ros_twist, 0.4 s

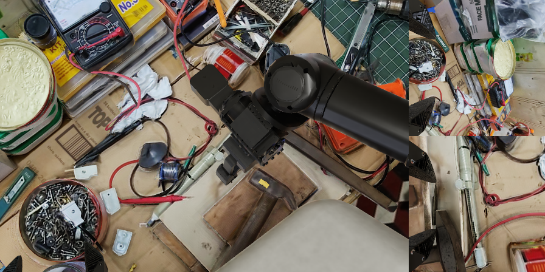R 292 -116 37, -7 -2 -100, 32 -95 0, 76. L 260 222 227, 79 -14 -60, -17 -98 0, 92. Camera 173 19 1162, 17 -7 -98, -37 -93 0

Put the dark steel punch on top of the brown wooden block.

right_twist: {linear: {x: 0.000, y: 0.002, z: -0.012}, angular: {x: 0.00, y: 0.00, z: 0.00}}
right_gripper: {position: 0.076}
left_twist: {linear: {x: 0.000, y: 0.000, z: 0.000}, angular: {x: 0.00, y: 0.00, z: 0.00}}
left_gripper: {position: 0.092}
